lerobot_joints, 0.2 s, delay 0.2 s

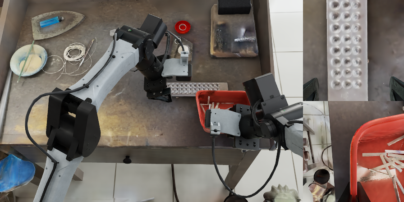R joints 22 90 55 -31 -19 -64, 301 -131 77, 22 44 -87, 97 -6 22, 5. L joints -26 150 137 -69 22 62, 454 21 30, -4 -39 -92, -100 -1 4, 77. Camera -1 -23 859, 44 10 -89, 4 -100 -9
{"right_j1.pos": 21.8, "right_j2.pos": 90.1, "right_j3.pos": 54.6, "right_j4.pos": -31.4, "right_j5.pos": -19.1, "right_j6.pos": -64.3, "right_grip.pos": 5, "left_j1.pos": -25.9, "left_j2.pos": 149.5, "left_j3.pos": 136.9, "left_j4.pos": -68.8, "left_j5.pos": 21.6, "left_j6.pos": 61.6, "left_grip.pos": 79}

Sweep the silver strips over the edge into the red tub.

{"right_j1.pos": 17.7, "right_j2.pos": 97.6, "right_j3.pos": 57.3, "right_j4.pos": -32.0, "right_j5.pos": -25.5, "right_j6.pos": -70.5, "right_grip.pos": 0, "left_j1.pos": -23.5, "left_j2.pos": 136.4, "left_j3.pos": 125.5, "left_j4.pos": -68.6, "left_j5.pos": 25.1, "left_j6.pos": 63.8, "left_grip.pos": 79}
